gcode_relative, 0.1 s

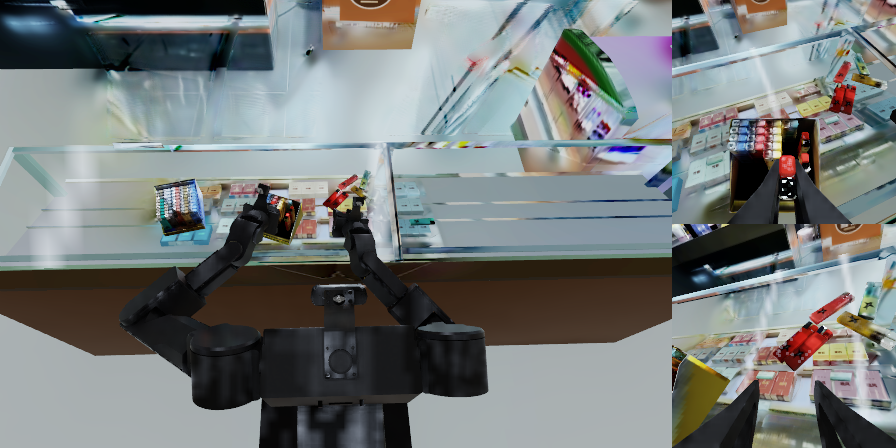R 517 -29 85, 87 27 -42, 14 -94 -31, 41. L 491 173 163, 78 -29 -56, -36 -93 0, 9. Camera -146 20 1181, 49 -2 -87, -3 -100 1

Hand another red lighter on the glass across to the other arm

T1 G91 G1 X2.7 Y2.3 Z-1.8 A-1.8 B1.8 C-2.9 S42.2
T2 G91 G1 X1.3 Y-1.3 Z-11.5 A-0.1 B-0.3 C0.0 S0.0
